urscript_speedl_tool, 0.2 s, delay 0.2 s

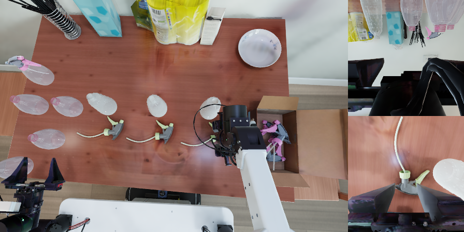R 121 631 36, -8 99 7, -8 -7 99, 43. L -458 530 -40, 3 3 100, -100 -3 3, 88. Camera 713, -6 98 19, 100 6 0

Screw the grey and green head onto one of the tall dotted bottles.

speedl(in_tool([0.000, 0.002, 0.049, 0.00, 0.00, 0.00]), a=5) # right
rq_move(134) # right
speedl(in_tool([0.000, 0.000, 0.000, 0.00, 0.00, 0.00]), a=5) # left
rq_move(0) # left
